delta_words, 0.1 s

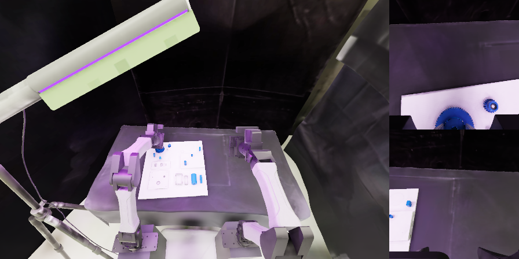R 231 657 445, -2 66 75, 100 1 2, 74. L -231 844 610, 4 79 61, 100 0 -7, 30. Camera 882, 1 74 68, 100 -1 0

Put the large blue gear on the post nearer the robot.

R right 0 L right 18 up 64 tipaway 5 cw 2 close 7
